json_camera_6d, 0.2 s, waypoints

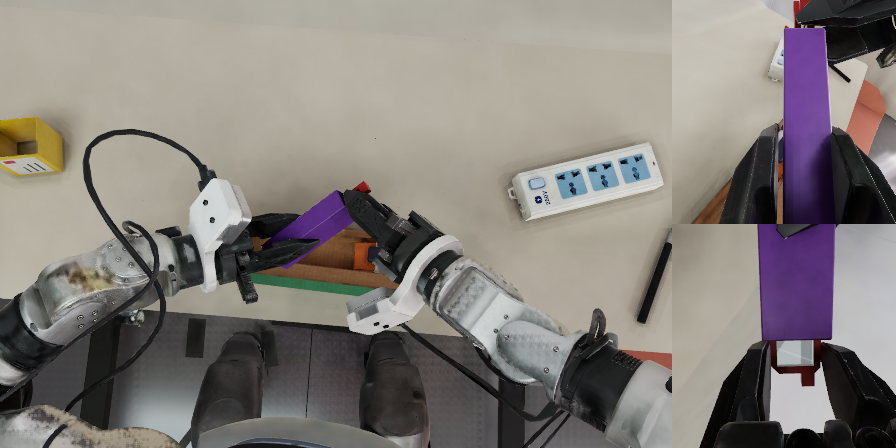R 25 -22 661, -62 -57 54, -51 -24 -83, 26. L -31 9 682, 91 -21 37, 38 79 -48, 22. Camera 852, 0 -19 -98
{"right": {"position": [0.025, -0.022, 0.661], "rotation": [-0.602, 0.787, 0.139, -0.507, -0.242, -0.827], "gripper": 0.026}, "left": {"position": [-0.031, 0.009, 0.682], "rotation": [0.189, -0.573, -0.798, 0.378, 0.792, -0.479], "gripper": 0.022}}

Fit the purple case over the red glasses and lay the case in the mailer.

{"right": {"position": [0.021, -0.019, 0.660], "rotation": [-0.580, 0.804, 0.132, -0.502, -0.225, -0.835], "gripper": 0.015}, "left": {"position": [-0.031, 0.009, 0.680], "rotation": [0.181, -0.567, -0.803, 0.375, 0.795, -0.477], "gripper": 0.037}}
